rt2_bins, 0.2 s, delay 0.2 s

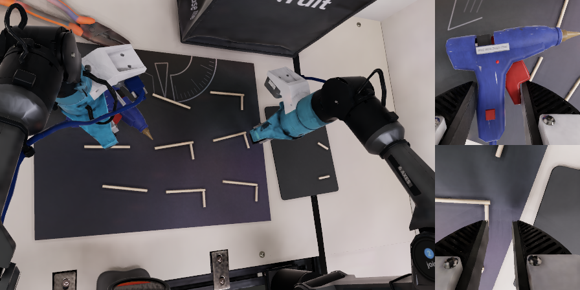R 306 -250 44, -3 0 -100, 29 -96 -1, 24. L 335 85 60, -1 -38 -92, -89 -43 19, 45. Camera 153 195 720, 17 -44 -88, -9 -90 43

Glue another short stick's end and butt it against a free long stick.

0 132 111 129 128 128 134 189 128 128 128 128 128 128 255
